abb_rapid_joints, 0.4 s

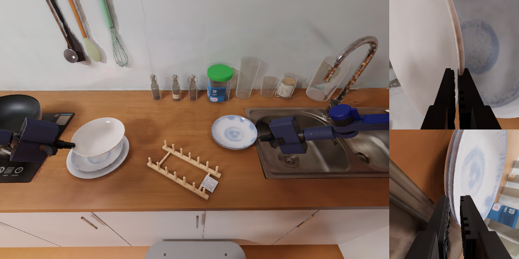R joints 3 55 -39 -84 -7 -10 8, 552 -287 68, 42 65 -63, 35 53 78, 8. L joints -43 8 75 -104 36 -32 -12, 473 467 122, 38 -60 -71, -41 57 -71, 2. Base. Head 0 47. Camera 46 -2 672, 68 0 -73, 0 -100 0
T_ROB_R: MoveAbsJ [2.8,54.7,-39.4,-83.7,-7.4,-9.7,7.9], vmax, fine, tool0;
T_ROB_R: g_MoveTo 7.6;
T_ROB_L: MoveAbsJ [-42.7,8.4,74.9,-104.5,36.2,-31.7,-11.5], vmax, fine, tool0;
T_ROB_L: g_MoveTo 2.5;
Set_base [0.0,0.0,0.0];
Set_head [-0.1,47.1];

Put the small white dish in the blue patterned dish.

T_ROB_R: MoveAbsJ [2.7,54.7,-39.3,-83.6,-7.5,-9.7,7.9], vmax, fine, tool0;
T_ROB_L: MoveAbsJ [-38.4,4.7,74.6,-101.1,32.3,-32.6,-3.4], vmax, fine, tool0;
T_ROB_L: g_MoveTo 0.0;
Set_base [0.0,0.0,0.1];
Set_head [0.0,47.1];
